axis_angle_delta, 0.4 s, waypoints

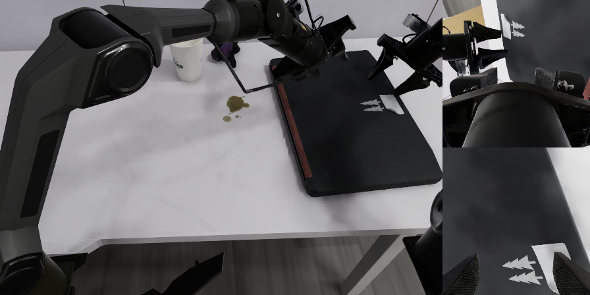R 376 -354 66, 12 43 -90, -37 -82 -44, 63. L 348 -204 154, 27 -70 -66, 5 70 -71, 51. Camera -184 36 593, 62 -3 -79, -8 -100 -2

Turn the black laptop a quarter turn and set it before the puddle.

right position: 0.3 -2.0 -1.5; rotation: -0.90 -0.41 -0.16 2.9; gripper: 6.2
left position: 0.4 2.9 -6.3; rotation: 0.83 0.55 0.02 8.9; gripper: 5.0
